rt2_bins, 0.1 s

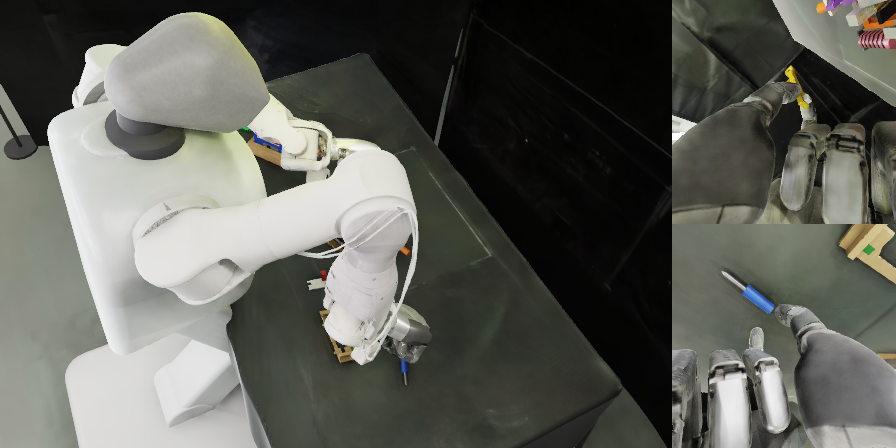R 344 -333 35, -1 -19 -98, -88 46 -8, 27, tips -49 -78 198, -45 -112 197, -27 -77 97, -8 -80 92, 11 -86 81. L 468 -28 161, 20 -84 -50, 95 30 -13, 8, tips -43 85 191, -44 101 190, -27 78 98, -5 79 94, 13 85 84. Camera -59 -776 1223, 29 53 -80, 89 -46 1

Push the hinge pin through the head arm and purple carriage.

0 129 128 124 128 128 129 187 128 128 128 128 128 128 128 128 128 128 128 128 128 128 128 128 128 128 128 128 128 255 128 128 128 128 128 128 128 128 128 128 128 128 128 128 128
